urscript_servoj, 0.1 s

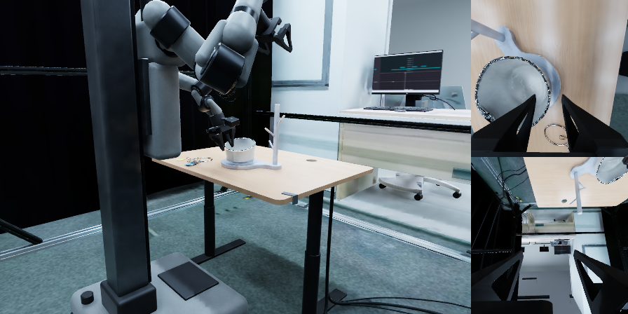R joints 42 71 121 -142 16 -68 -81, 276 -251 434, 79 -1 -62, 1 100 0, 89. L joints -46 48 -84 -129 5 57 -20, 311 32 89, 21 -25 -94, -97 6 -23, 44. Camera -503 -929 316, 65 73 -21, 75 -67 0
servoj([0.7380, 1.2321, 2.1055, -2.4814, 0.2862, -1.1937, -1.4097]) # right
rq_move(2) # right
servoj([-0.8093, 0.8375, -1.4638, -2.2520, 0.0804, 0.9950, -0.3454]) # left
rq_move(130) # left

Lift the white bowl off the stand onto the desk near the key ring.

servoj([-0.7644, 0.7860, -1.4704, -2.1775, 0.0461, 0.9673, -0.3287]) # left
rq_move(168) # left
